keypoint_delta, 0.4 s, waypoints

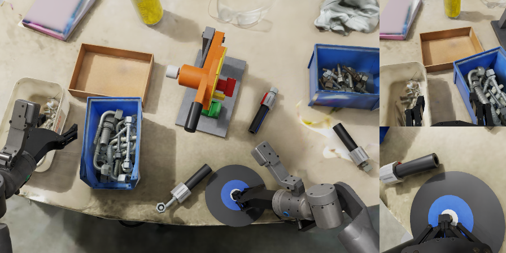R 113 1086 213, -63 74 24, 70 41 58, 0. L -299 946 348, 26 58 77, 95 -3 -30, 72. Camera 1100, 0 94 34, 100 0 0

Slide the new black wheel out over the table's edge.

R471502474500502494500502494
